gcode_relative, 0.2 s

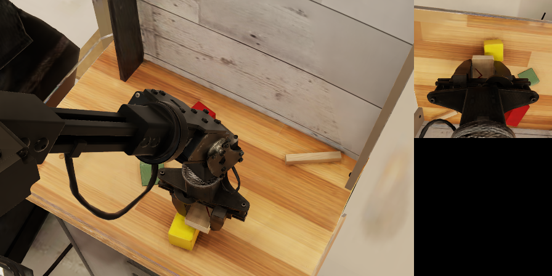R 235 -69 60, 1 0 -100, -8 100 0, 28. Camera 17 -193 645, 44 24 -86, 48 -88 0

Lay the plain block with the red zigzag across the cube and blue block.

G91 G1 X-3.3 Y7.1 Z-1.8 A0.0 B0.4 C1.7 S17.1
